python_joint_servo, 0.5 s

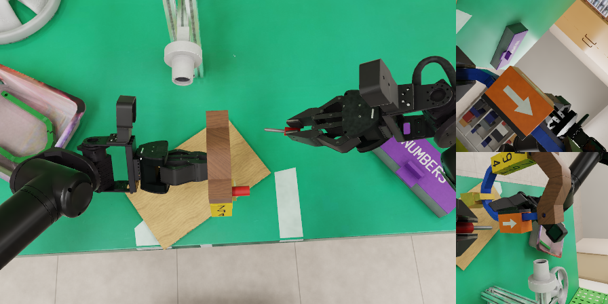R joints -41 -52 40 -103 -39 34 57, 489 -120 267, 11 85 -51, 99 -15 -2, 13. L joints -54 37 -86 -68 92 12 -59, 465 15 161, -1 -100 -2, -71 0 70, 12. Camera 207 4 978, 33 -1 -94, -4 -100 0
right.servo_j([-0.714, -0.910, 0.701, -1.805, -0.682, 0.591, 0.996])
right.gripper.move(0.013)
left.servo_j([-0.941, 0.643, -1.508, -1.181, 1.614, 0.212, -1.027])
left.gripper.move(0.012)

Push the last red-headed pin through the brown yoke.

right.servo_j([-0.886, -0.793, 0.754, -1.758, -0.656, 0.629, 1.135])
right.gripper.move(0.000)
left.gripper.move(0.000)
